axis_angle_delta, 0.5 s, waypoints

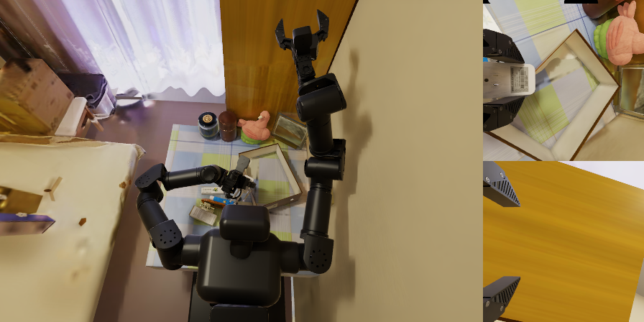R 708 -151 893, 99 10 13, 6 -96 27, 108. L 395 -16 195, 36 -23 -90, -46 -89 4, 56. Camera -119 11 1429, 45 0 -89, 5 -100 2

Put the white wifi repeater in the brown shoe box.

right position: 0.0 0.0 0.0; rotation: 0.66 0.26 0.70 0.5
left position: 10.7 -7.8 1.2; rotation: -0.08 0.02 1.00 29.2; gripper: 1.5
